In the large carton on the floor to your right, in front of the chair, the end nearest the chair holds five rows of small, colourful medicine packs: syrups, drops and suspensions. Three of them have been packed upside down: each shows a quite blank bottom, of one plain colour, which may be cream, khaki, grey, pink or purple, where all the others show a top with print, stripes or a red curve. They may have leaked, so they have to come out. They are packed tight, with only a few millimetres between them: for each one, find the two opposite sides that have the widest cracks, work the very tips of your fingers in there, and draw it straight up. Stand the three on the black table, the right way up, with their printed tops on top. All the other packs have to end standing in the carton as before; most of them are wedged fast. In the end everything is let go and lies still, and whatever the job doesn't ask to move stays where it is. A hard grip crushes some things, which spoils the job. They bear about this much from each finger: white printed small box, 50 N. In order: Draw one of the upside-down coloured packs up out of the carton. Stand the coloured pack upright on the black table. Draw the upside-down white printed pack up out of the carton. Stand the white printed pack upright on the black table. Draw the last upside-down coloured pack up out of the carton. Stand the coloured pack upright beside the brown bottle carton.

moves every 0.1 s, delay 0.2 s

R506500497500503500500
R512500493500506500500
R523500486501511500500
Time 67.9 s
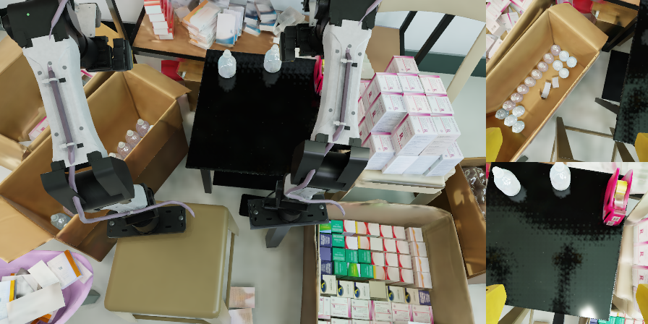C566 R540652386496589546600500508094 L428650373498589546600498510094

R531499479501515500500
R534497474502518499500
R534496472503519499500
R528498476502516499500
R528499474501518500500
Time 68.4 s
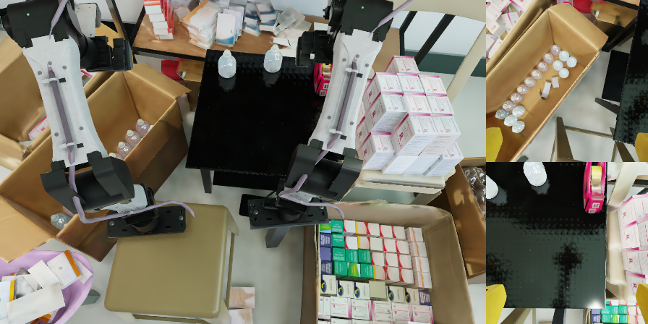C566 R551653380504589546600500491094 L428650373498589546600498510094

R529500471501519500500
R525500474501517500500
R522499472502517499500
R523500469502519499500
R519500473501516499500
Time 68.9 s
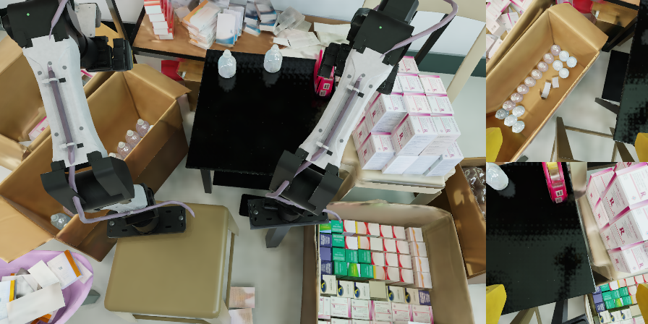C566 R563653370515588544595500468094 L428650373498589546600498510094

R517500470501517499500
R518502466501520499500
R514502472501517499500
R514502470501518499500
R515504466501520500500
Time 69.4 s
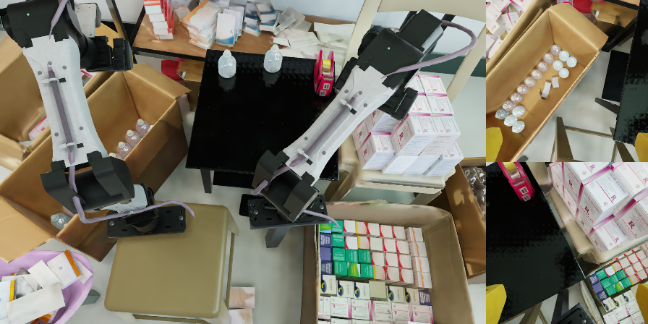C566 R572654358526588540584499446094 L428650373498589546600498510094

R512503472501516500500
R511504472500516500500
R514506469500518501500
R511506474500515501500
R513508475500514501500
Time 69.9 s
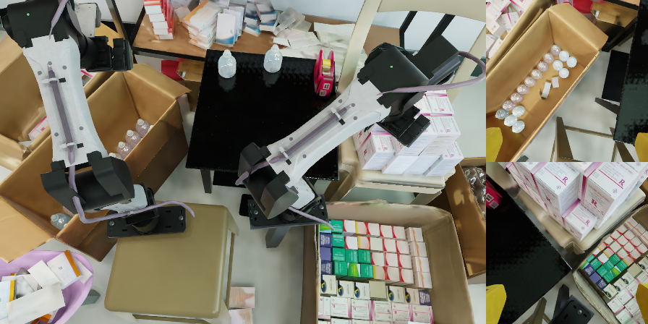C566 R578656346536588532568499426094 L428650373498589546600498510094

R516510473500515502500
R515508477500513501500
R516511477500512502500
R519514475500514504500
R518514476500513504500
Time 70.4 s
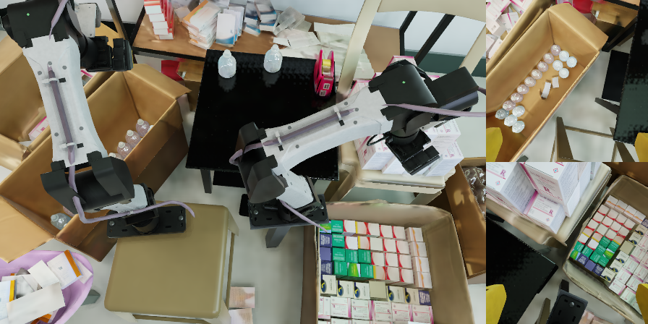C566 R585660334540589521547500412094 L428650373498589546600498510094

R517515476500512504500
R517518473500513505500
R516517473500513504500
R515518472500513504500
R514520470501513505500
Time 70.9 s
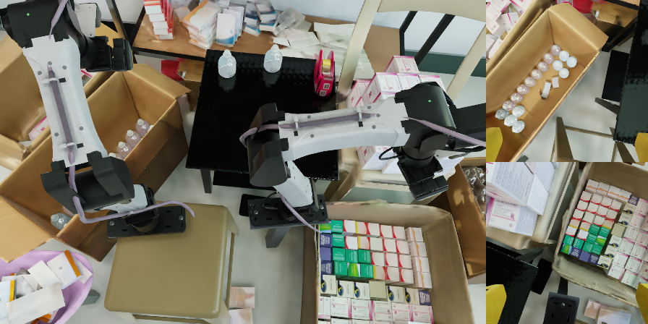C566 R592666322537592511527501404094 L428650373498589546600498510094

R515522467501513505500
R516525469501512505500
R515527472501510504500
R515529473501510504500
R510521482500507503500
